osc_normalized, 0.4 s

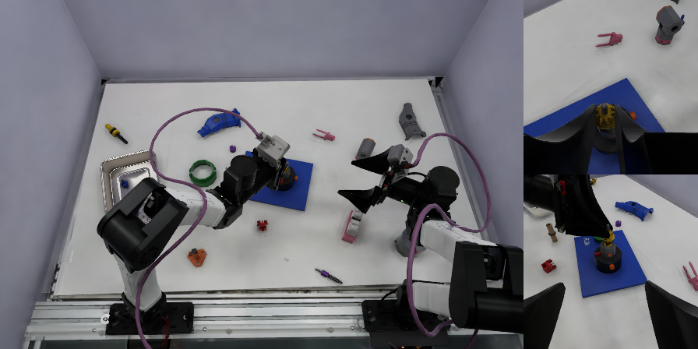R 289 -179 176, 46 89 0, 89 -46 1, 86. L 369 -20 119, 74 -65 -18, -66 -75 0, 20. Camera -155 47 969, 50 -1 -87, -1 -100 1

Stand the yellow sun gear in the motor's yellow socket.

[0.000, 0.000, 0.000, 0.000, 0.000, 0.000, -1.00, 0.006, 0.005, -0.030, 0.005, 0.006, 0.014, 1.00]
